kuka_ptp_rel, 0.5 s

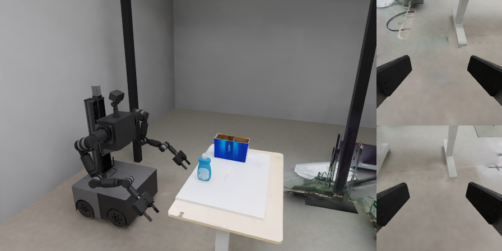R joints 111 -90 74 76 -9 -53 -158, 615 -403 -286, 72 -1 -70, -4 -100 -3, 86. L joints -78 -91 105 -102 21 47 -21, 560 406 -326, 72 3 -69, 0 -100 -4, 86. Torso joints 205. Base. Camera 1348 -1647 911, -33 88 -34, 93 35 0

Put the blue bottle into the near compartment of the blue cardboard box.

L: PTP_REL {A1 -4.84, A2 -2.86, A3 6.09, A4 -8.20, A5 1.93, A6 11.54, A7 1.74}
